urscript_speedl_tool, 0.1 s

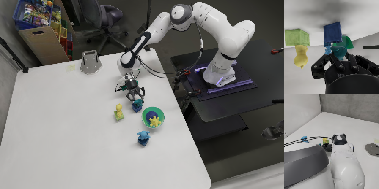R -12 942 530, 40 35 -85, 92 -11 38, 48. Camera 1040, 0 84 54, 100 0 0

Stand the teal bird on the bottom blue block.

speedl(in_tool([0.023, -0.002, 0.010, 0.00, 0.00, 0.00]), a=5)
rq_move(227)
